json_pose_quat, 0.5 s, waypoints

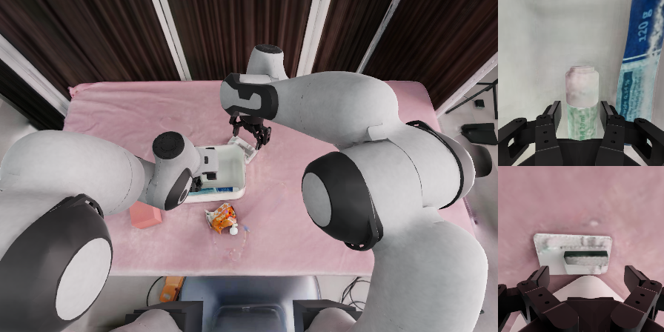R 584 -14 62, -28 20 -94, -60 -80 0, 85. L 471 150 30, 16 1 -99, -98 -6 -16, 45. Camera 146 -40 862, 40 2 -92, -1 -100 -3
{"right": {"position": [0.584, -0.014, 0.062], "rotation": [0.054, -0.935, 0.309, 0.165], "gripper": 0.085}, "left": {"position": [0.471, 0.150, 0.030], "rotation": [0.059, -0.727, 0.682, -0.056], "gripper": 0.045}}

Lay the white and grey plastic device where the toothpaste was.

{"right": {"position": [0.575, -0.005, 0.026], "rotation": [0.054, -0.935, 0.308, 0.166]}, "left": {"position": [0.464, 0.151, 0.125], "rotation": [0.058, -0.727, 0.682, -0.055]}}
